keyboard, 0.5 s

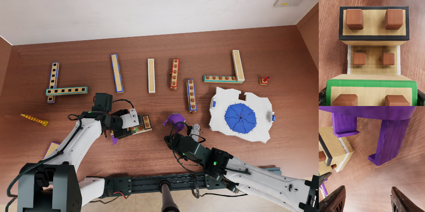R 44 730 93, -58 71 39, 58 70 -41, 46. L -121 739 165, 49 86 13, 23 1 -97, 63. Camera 786, 0 95 32, 100 0 0

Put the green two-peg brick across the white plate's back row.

L> f3 s1 x41
